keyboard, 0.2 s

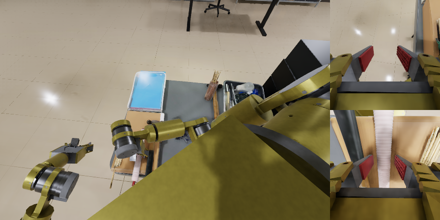R -140 755 243, 1 100 6, -100 0 7, 48. L -409 680 272, -21 79 57, 97 23 3, 53. Base. Head -35 54. Camera 823, 0 81 58, 100 0 0

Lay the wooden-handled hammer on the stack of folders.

R> d2 r6
